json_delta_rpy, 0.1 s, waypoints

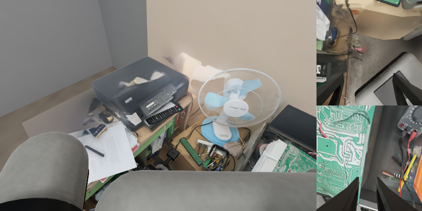R 170 -543 177, 42 -7 -90, -52 -84 -18, 23. L 344 5 8, 39 -31 -87, -64 -77 -1, 65. Base. Camera 58 59 769, 68 -1 -73, 1 -100 2

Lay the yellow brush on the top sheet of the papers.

{"right": {"position": {"x": -17.4, "y": -26.2, "z": -6.8}, "rotation": {"roll": 3.0, "pitch": 0.9, "yaw": -7.8}}, "left": {"position": {"x": 0.1, "y": 0.4, "z": -0.1}, "rotation": {"roll": 0.2, "pitch": -0.1, "yaw": 0.1}, "grip": 0.74}, "base": {"forward": -0.1, "left": -0.2, "turn_left": -0.1}}
